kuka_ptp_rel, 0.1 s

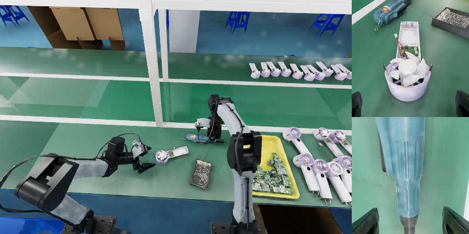R joints 10 133 120 -78 0 -74, 442 -233 70, -1 0 -100, 99 -10 -1, 61. L joints -19 94 29 29 45 26, 298 85 64, 32 -85 -42, -93 -36 2, 92. Camera -57 -54 832, 63 2 -78, 5 -100 1

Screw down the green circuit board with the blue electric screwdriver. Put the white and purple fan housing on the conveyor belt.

R: PTP_REL {A1 0.00, A2 0.04, A3 0.05, A4 -0.01, A5 0.00, A6 -0.03}
R: GRIP(61.7)
L: PTP_REL {A1 0.00, A2 0.04, A3 0.10, A4 0.00, A5 0.07, A6 0.05}
L: GRIP(92.3)
